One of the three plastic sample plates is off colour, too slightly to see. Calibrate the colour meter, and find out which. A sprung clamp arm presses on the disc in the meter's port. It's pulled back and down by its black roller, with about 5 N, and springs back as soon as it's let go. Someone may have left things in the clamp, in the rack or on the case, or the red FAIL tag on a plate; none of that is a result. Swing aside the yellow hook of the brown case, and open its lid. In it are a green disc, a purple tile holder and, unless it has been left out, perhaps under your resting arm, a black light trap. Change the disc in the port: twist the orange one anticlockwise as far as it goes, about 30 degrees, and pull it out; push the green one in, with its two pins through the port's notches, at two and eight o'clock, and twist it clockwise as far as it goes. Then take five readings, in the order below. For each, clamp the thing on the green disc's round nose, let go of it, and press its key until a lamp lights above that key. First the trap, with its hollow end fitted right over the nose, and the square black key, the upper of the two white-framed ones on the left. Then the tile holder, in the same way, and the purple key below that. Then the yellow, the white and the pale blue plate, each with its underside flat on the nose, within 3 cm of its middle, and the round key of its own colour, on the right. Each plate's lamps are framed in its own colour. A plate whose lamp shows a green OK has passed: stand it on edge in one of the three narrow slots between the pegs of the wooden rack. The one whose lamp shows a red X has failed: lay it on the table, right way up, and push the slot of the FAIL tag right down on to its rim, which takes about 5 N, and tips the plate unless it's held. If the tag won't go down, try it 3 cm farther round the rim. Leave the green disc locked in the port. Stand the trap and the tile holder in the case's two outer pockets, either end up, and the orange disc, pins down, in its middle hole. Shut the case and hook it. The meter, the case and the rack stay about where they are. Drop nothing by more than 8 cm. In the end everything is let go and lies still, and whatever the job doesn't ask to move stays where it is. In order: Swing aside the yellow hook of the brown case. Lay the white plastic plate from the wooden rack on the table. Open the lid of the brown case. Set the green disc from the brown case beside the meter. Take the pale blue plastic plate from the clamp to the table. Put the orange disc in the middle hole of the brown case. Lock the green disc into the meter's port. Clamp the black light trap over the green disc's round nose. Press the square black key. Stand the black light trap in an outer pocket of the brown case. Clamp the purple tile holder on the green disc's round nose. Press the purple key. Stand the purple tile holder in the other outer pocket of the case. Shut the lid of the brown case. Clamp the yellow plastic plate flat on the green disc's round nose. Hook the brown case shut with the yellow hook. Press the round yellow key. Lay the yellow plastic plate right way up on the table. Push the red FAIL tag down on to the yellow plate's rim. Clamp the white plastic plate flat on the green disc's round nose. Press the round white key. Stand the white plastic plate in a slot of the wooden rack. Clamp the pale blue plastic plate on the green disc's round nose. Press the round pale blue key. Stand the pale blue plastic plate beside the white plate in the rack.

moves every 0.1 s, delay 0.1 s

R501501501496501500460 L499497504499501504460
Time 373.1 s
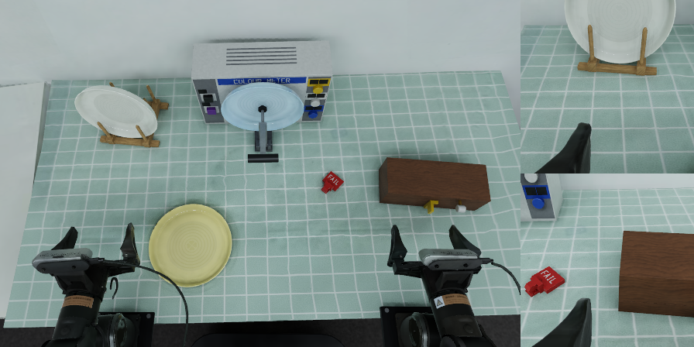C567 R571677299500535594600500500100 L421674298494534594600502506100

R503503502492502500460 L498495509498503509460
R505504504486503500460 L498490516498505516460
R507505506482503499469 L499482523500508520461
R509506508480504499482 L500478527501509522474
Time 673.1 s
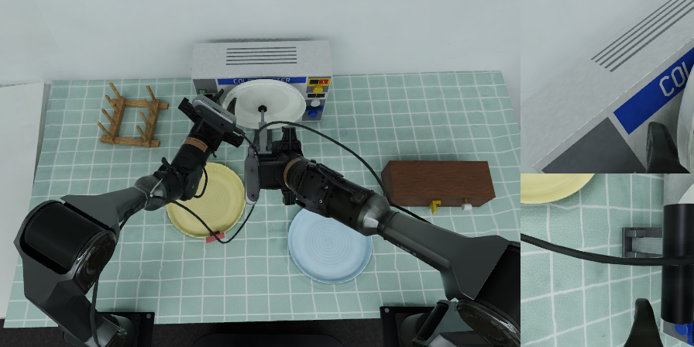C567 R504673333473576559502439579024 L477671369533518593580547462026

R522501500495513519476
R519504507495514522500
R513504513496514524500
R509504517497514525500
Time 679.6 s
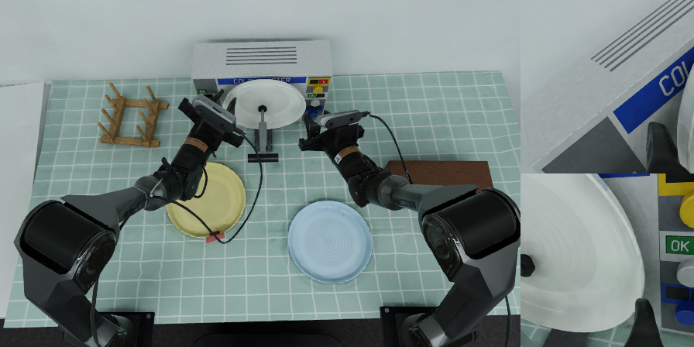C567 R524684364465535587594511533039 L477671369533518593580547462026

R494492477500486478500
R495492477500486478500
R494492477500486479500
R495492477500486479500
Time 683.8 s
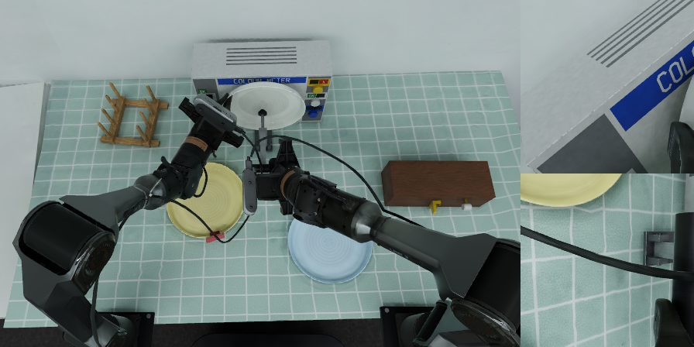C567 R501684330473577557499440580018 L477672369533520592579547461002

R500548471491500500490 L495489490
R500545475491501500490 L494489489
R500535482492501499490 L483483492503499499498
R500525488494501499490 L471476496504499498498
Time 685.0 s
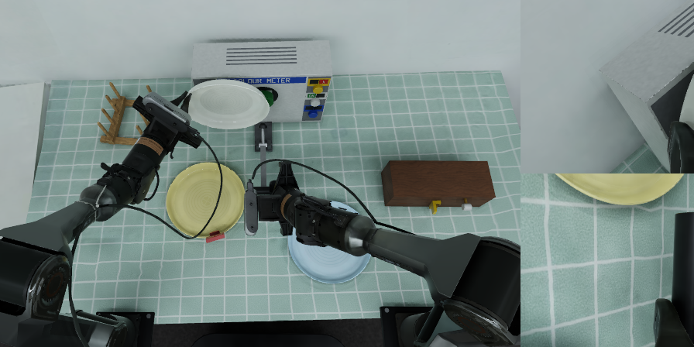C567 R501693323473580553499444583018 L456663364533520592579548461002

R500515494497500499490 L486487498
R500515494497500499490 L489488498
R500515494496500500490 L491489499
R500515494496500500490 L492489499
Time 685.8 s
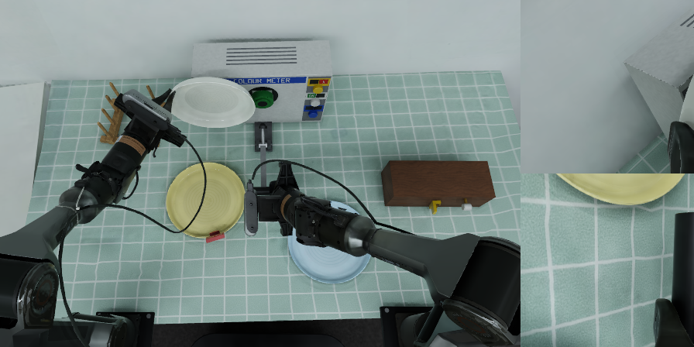C567 R501693323473580553499444583018 L449660364533520592579548461002

R500514494497500499490 L498492500
R500514494497500499490 L499492500
R500514494496500500490 L500492500
R500514494496500500490 L500492500
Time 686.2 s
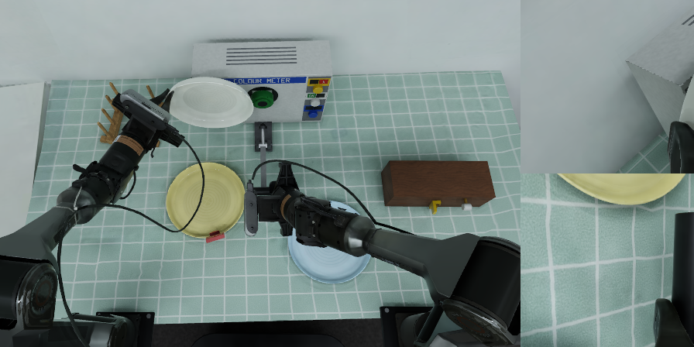C567 R501693323473580553499444583018 L449660364533520592579548461002

R499514494496500499490 L500492500
R499514494497500499490 L500492500
R499513494497500499490 L500492500
R500513494496500500490 L500492500
R500513495496500500490 L500494500
R500514494497500499490 L500496500
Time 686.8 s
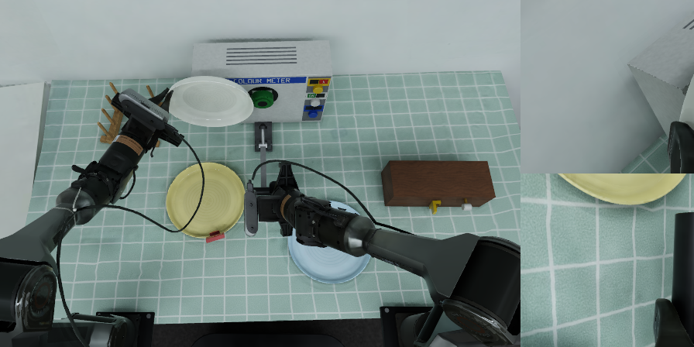C567 R501693323473580553499445583018 L449659363533519592579547462002

R499513494497500499490 L500497501
R499513494497500500490 L500497501
R500513495497500500490 L500497501
R500513495496500500490 L500497501
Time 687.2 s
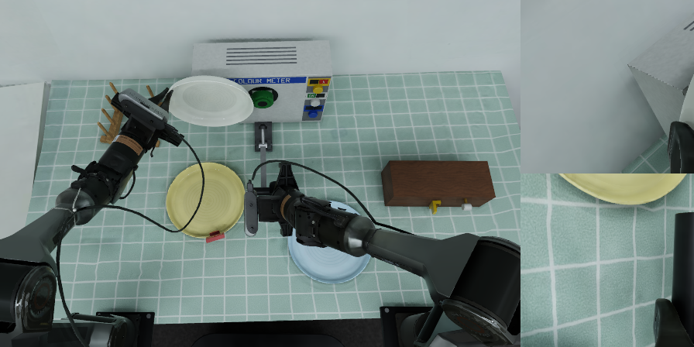C567 R501693323473580553499444583018 L449659363533519592579547462002

R499513494496500500490 L500497501
R499513494497500499490 L500497501
R499513494497500499490 L500497501
R499513494496500500490 L500497501
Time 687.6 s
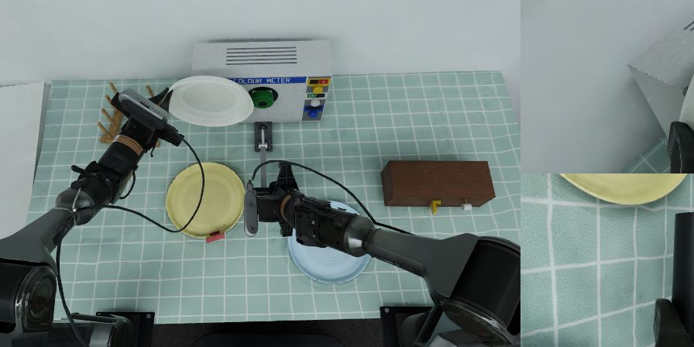C567 R501694323473580553499445583018 L449659363533519592580547462002

R500513495497500500490 L500497501
R500513495497500499490 L500497500
R499513494496500500490 L500497501
R499513494496500500490 L500498501
R499513494497500499490 L500498501
R499512495497500499490 L500498500
R499501500498500500490 L489495498500502501498
R500489507500500500490 L477492495499503502498
R499479513502500500490 L468489496500504503498
R499473518503500500490 L465487498500504504498
R499477517503500500490 L470489499501504503498
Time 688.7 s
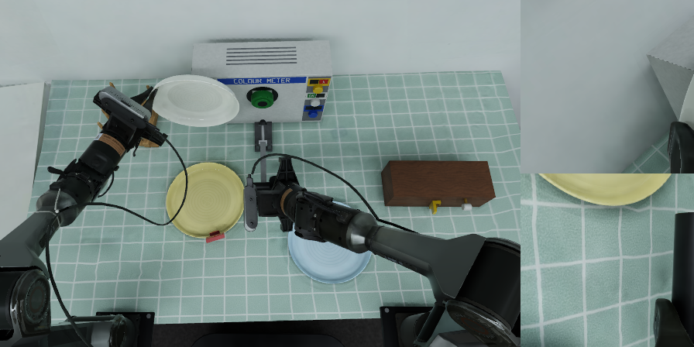C567 R501687327474579555499443582018 L438656363534520592578548460002

R499483515502500500490 L469489503501504503498
R499487513501500500490 L467490506502504504498
R499489512501500499490 L465491508502504504498
R500493509 L464496511502503505498
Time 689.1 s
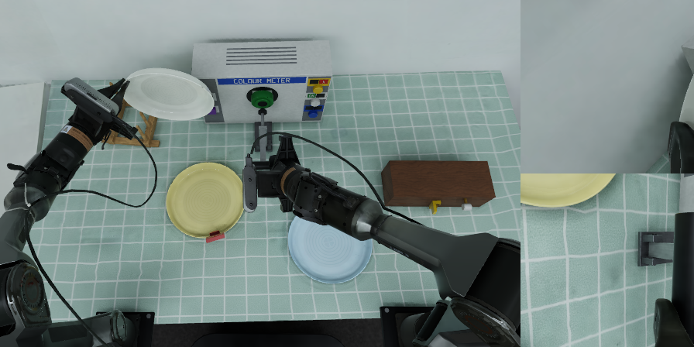C567 R501679334473576559499438578018 L426650364536518591575553460002

R500496506499500499490 L464497514501503505498
R500497504499500499490 L464498516502503504498
L465498519502502504498
L466499522502502504498
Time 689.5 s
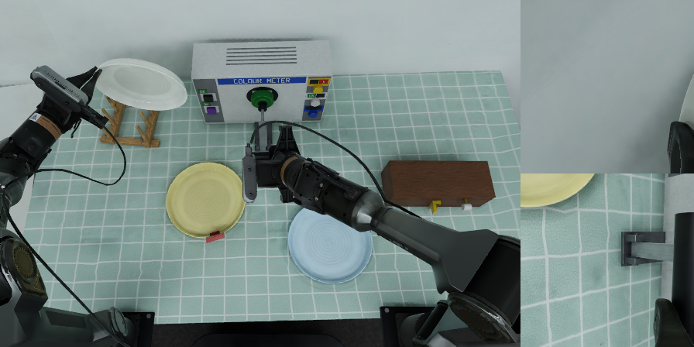C567 R501678337473576559499438579018 L414648370538516591571558460002

L467499523502502504498
R499501499500500500523 L466502524502502504498
R499500500500500500523 L465505525502502504498
R499501500500500500517 L472507521502501503498
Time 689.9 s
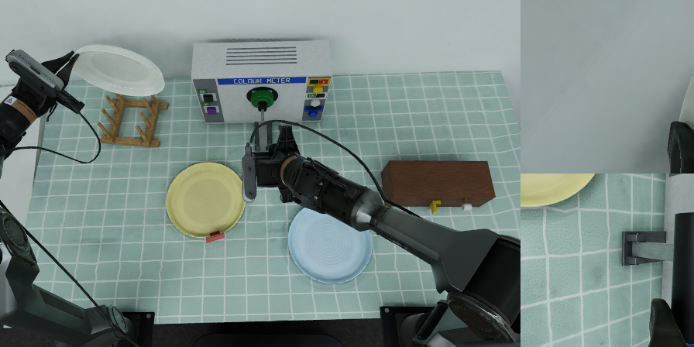C567 R501678337474576559499438579038 L402646378539514591567563461002

L481515516500500502498
L490522514498500502498
R506490490499501501500 L495519509
R512480481498502501500 L497513505
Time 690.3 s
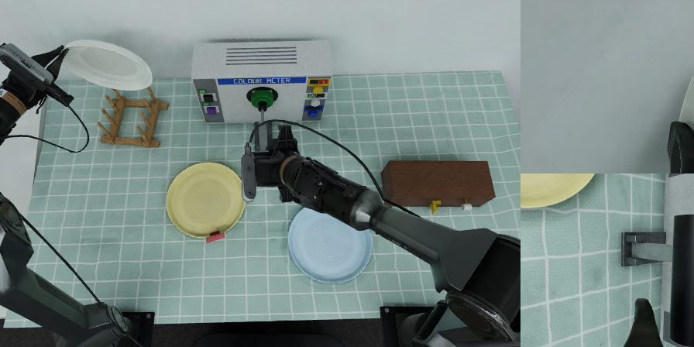C567 R501677337474576559499438579039 L397650382539515591566564461002

R521482478494508504487 L499508503
R529491478490514507487 L499505503
R532502480487517509493 L499506503
R533506482486519511500 L499506502
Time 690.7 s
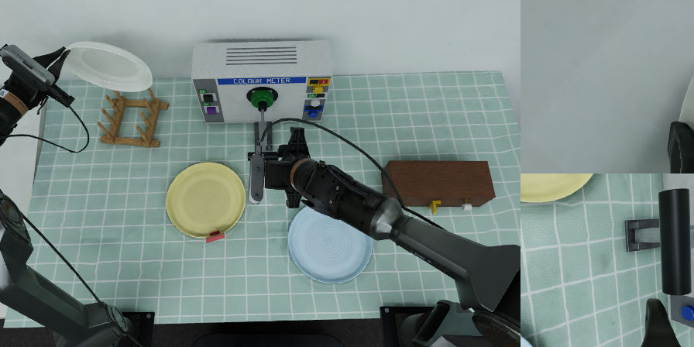C567 R507672330475579556511445583027 L397651382539515591566565461002

R532508482486520511500 L499506502
R530509482486520511500 L499507502
R529511481486520511500 L499506502
R528512481486520511500 L499506502
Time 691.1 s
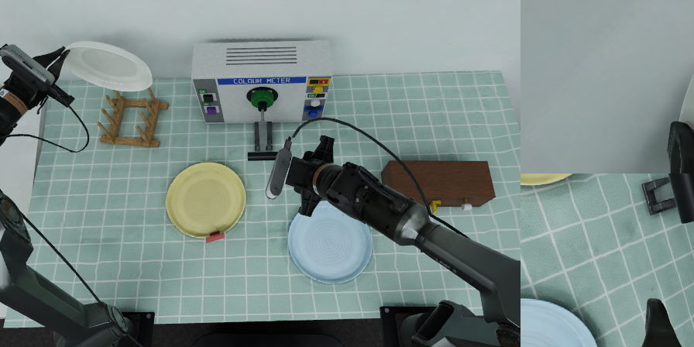C567 R517675326477584549535460585027 L397651382539515591566565461002

R527513481486520511500 L499506502
R527513481486520510500 L499506502
R526513481486520510500 L500507502
R526513480486520510500 L499506502
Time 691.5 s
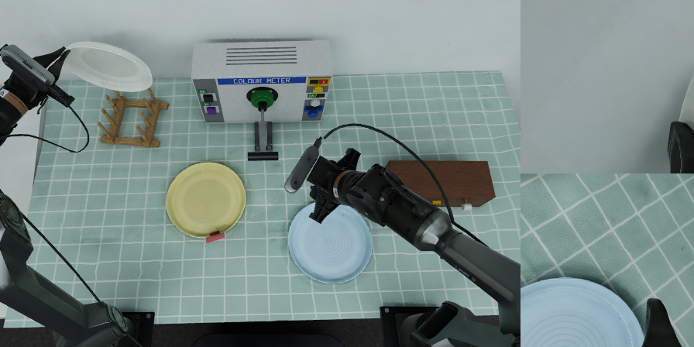C567 R525679321478588541557477579027 L397651382539515591565565461002

R525513480487521511500 L499504502
R525513479487521510500 L499503501
R524512478487521510500 L499502501
R523512478487521510500 L499502501
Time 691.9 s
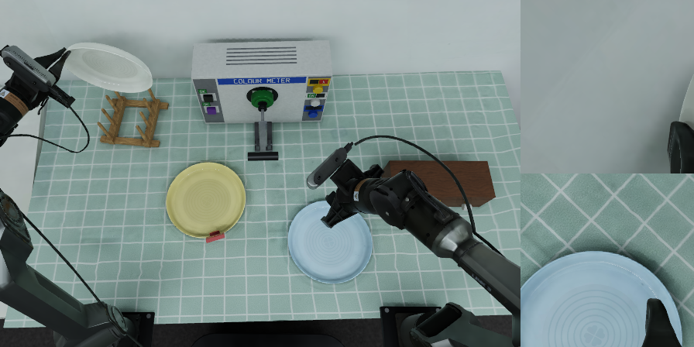C567 R533683315477591534575494565027 L397652383539516591565565461002

R523512477488521510500 L499502501
R522512477488521510500 L498502501
R521512477488521510500 L498502501
R520512477487521510500 L499502501
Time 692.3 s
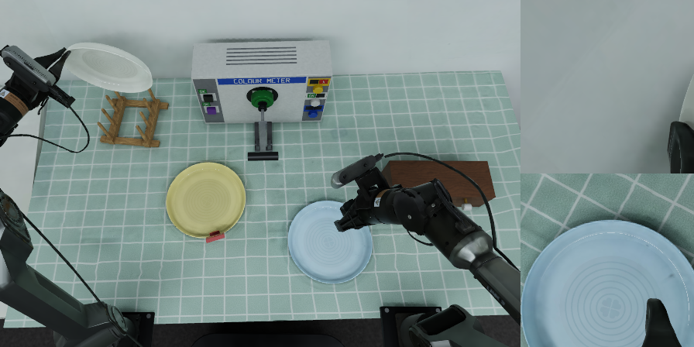C567 R541686309475593528588510546027 L397652383539516591565565461002

R519512476487521509500 L499502501
R518512475488520509500 L499502501
R517513475488521509500 L499502501
R517514475488521509500 L499502501
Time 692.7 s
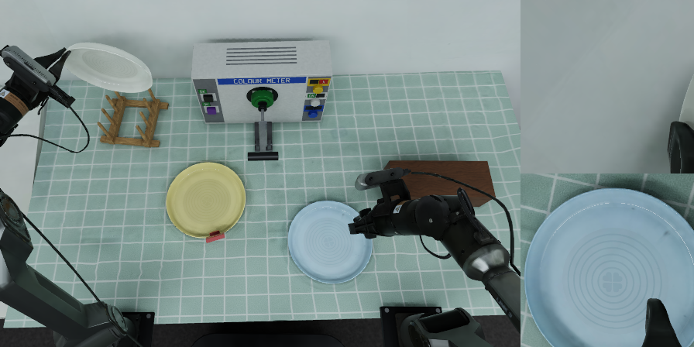C567 R547690303472593522595523521027 L397652383539516591565565461002

R516514476488521509500 L498502501
R515513476488521509500
R514513475488521509500
R512513474489520509500
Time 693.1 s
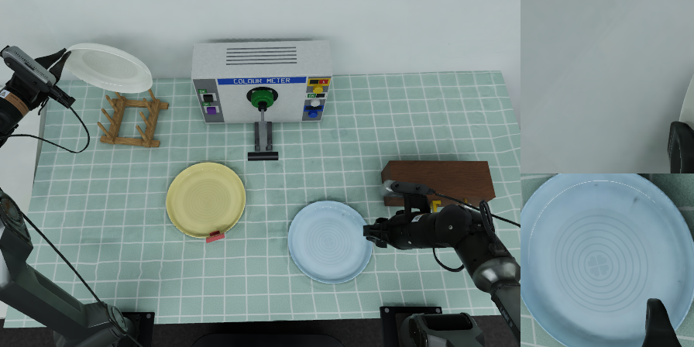C567 R554694297469593518594532493027 L397652383539516591565565461002

R507509480492513506500
R504508481493511506500
R503507482494512506500
R502508481493512506500
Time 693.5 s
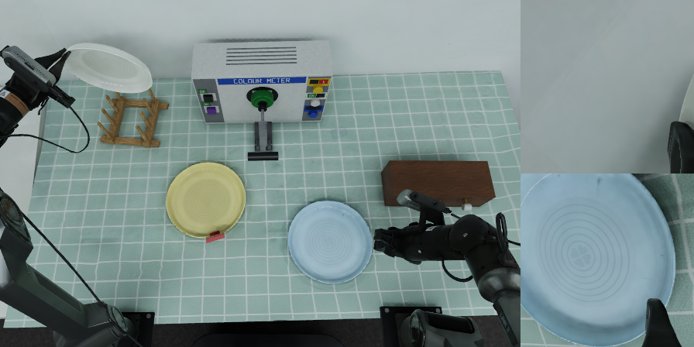C567 R557696292466593516589537474027 L397652383539516591565565461002

R500505486495507505500
R497506491497503503500
R494508494
R493510496
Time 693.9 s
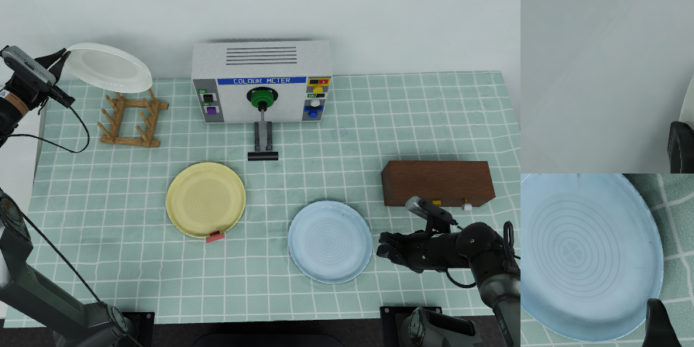C567 R557698290464592515586538467027 L397652383539516591565565461002

R494511497
R495510499
R495511497
R496508497
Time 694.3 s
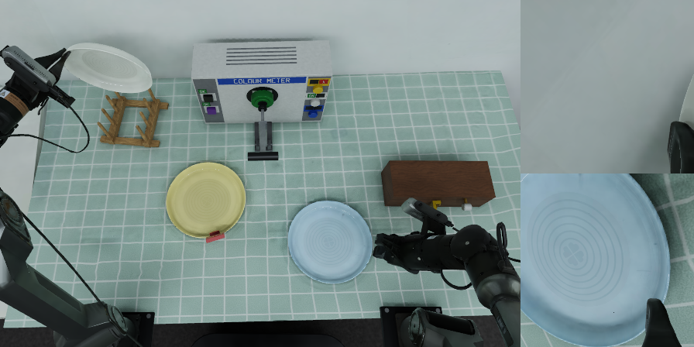C567 R556700290464592516586539467027 L396652383539516591565565461002

R497506496
R497504496
R497504495
R498504495
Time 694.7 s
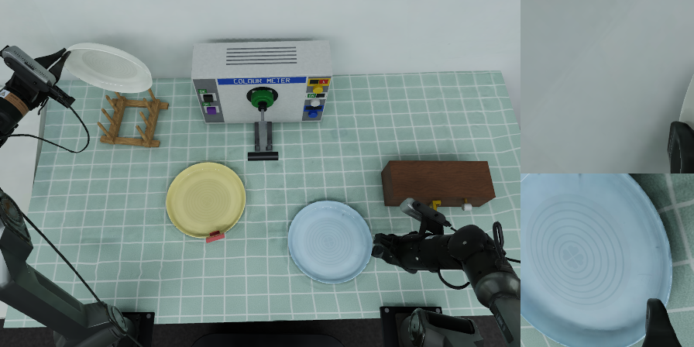C567 R556700291464592516586539468027 L396652383539516591565565461002

R498504495
R498504495
R497504495
R498504495
R498504495
R498504495
R498504495
R498504495
R497504495
R497504495
R498503495
R498503495
R498503495
R498503496
R498503496
R498504495
R498503495
R498503495
R498503495
R498503495
R493515498 L501505501499500500498
R489527500 L501510502498500500498
R489531502 L500514504497500500498
R491529502 L501516504497500500498
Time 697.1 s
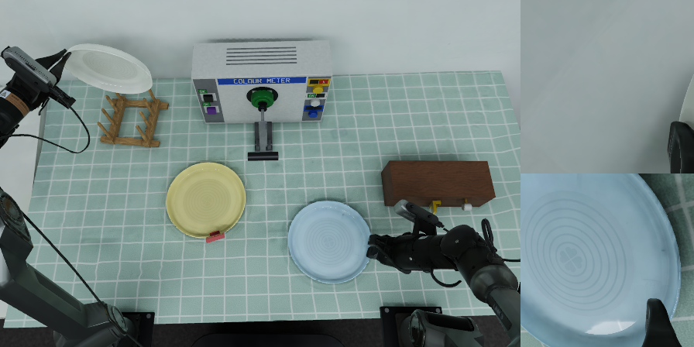C567 R553707291464592515586539468027 L396654383538517591565564460002

R494518500 L502517505
R497510497 L502518505497500500498
R498505495 L502523505496500500498
R499504493 L501525505496500500498
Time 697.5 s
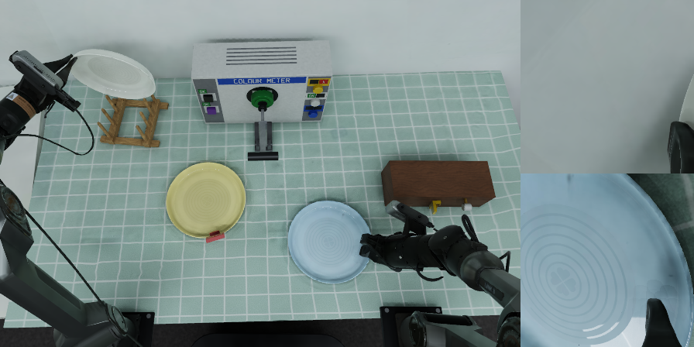C567 R552711293464592516586539467027 L396661385538521590565563458002

R499504493 L501520504
R499503493 L501518504498500500498
R499503493 L501515503
R499503493 L502513503498500499498
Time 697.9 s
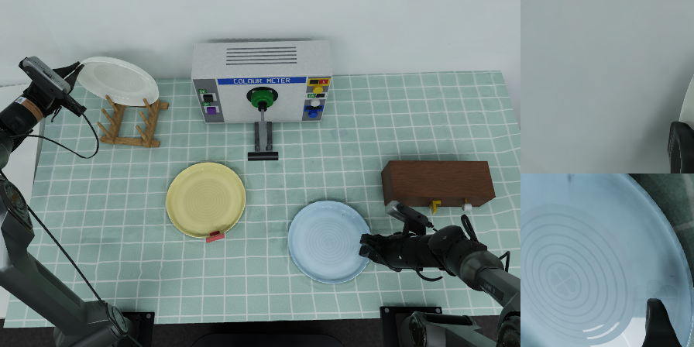C567 R552711293464592516586539467027 L396668386538524589565562456002

R499503493 L502511502
R499503493 L502509501
R499503493 L502508501499500500498
R499503495 L502508501
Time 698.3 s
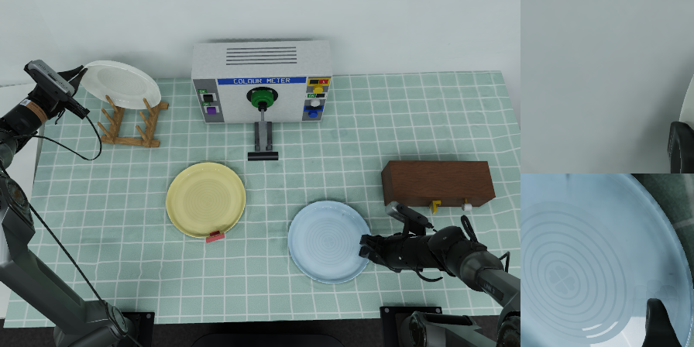C567 R552711292464592515586539467027 L396671386538525589565561455002

R500502497 L502509501
L502508501499500499498
L502506500
L502504499
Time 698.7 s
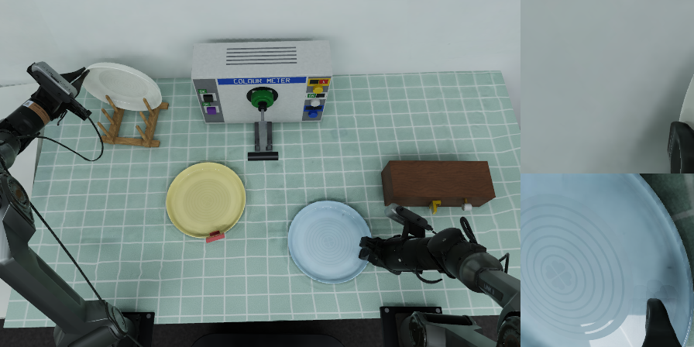C567 R552711291464592515586539467027 L396673387538526589564561454002

L502502499
L502502499
L502502499
L502502499
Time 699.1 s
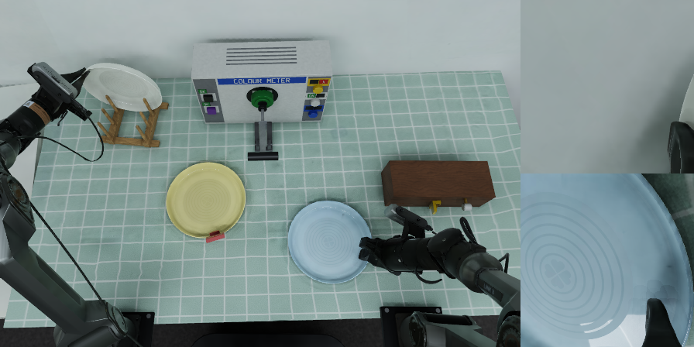C567 R552712291464592514586539467027 L396673387538526589564561454002

L502502499
L502502499
hold
hold
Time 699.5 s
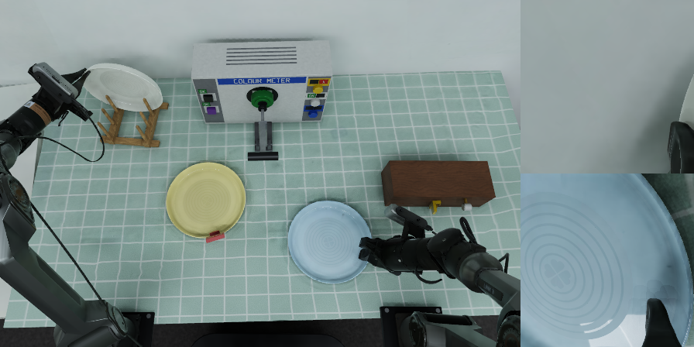C567 R552712291464592514586539467027 L397673387538526589565561454002

hold
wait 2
R501498502 L500499500500500500522
R501496504 L500499500500500500522
R501496504 L500500500500500500514
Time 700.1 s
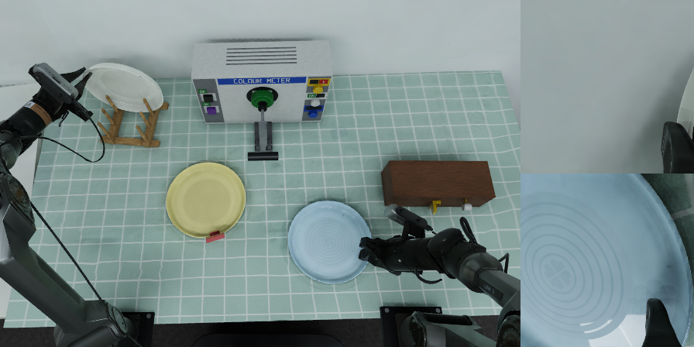C567 R552712291464592514586539467027 L397674387538526589565561454022

R501496504
R499499503500500501483 L495497487
R497502503500500501483 L491494474499500501500
R498502503501499501493 L506494470498500505517
